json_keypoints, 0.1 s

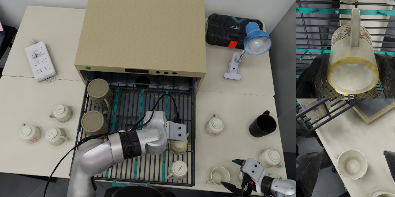R 190 -276 145, 32 69 -65, 85 -51 -13, 80. L 268 -23 201, 0 -1 -100, -100 -3 0, 56. Camera 78 -20 958, 40 3 -92, 7 -100 0
{"right": {"points": [151.7, -358.8, 222.7, 147.5, -250.0, 151.8, 232.3, -301.1, 138.6]}, "left": {"points": [268.5, -21.3, 320.9, 230.6, -23.8, 200.9, 306.2, -21.8, 200.8]}}

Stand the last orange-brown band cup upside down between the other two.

{"right": {"points": [143.7, -357.8, 208.3, 138.1, -258.8, 123.9, 223.7, -311.6, 116.6]}, "left": {"points": [271.7, -17.2, 319.1, 243.0, -18.6, 198.9, 301.9, -15.6, 199.3]}}
